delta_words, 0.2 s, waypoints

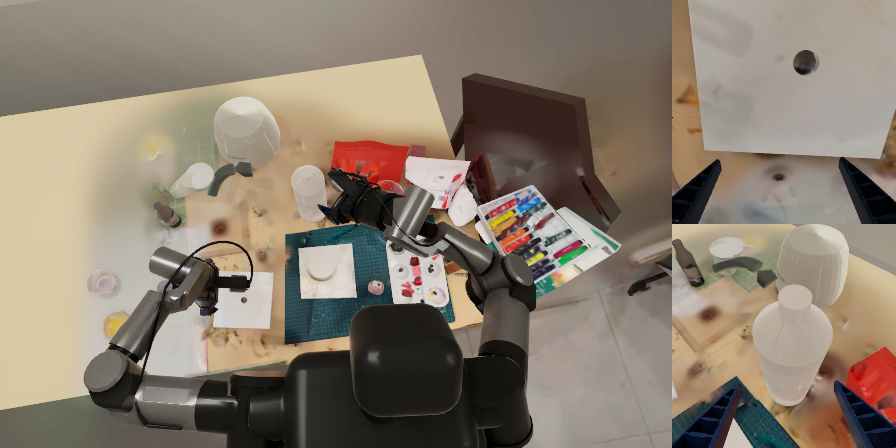R -29 1057 440, -62 64 46, 57 -3 82, 74. L -361 1254 227, 4 100 0, 6 0 -100, 90. Camera 1303, -1 95 32, 100 1 0

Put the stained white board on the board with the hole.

R right 16 down 35 near 28 tipnear 1 ccw 6 tipright 10 open 8 L right 44 up 4 away 12 ccw 8 tipright 5 close 19
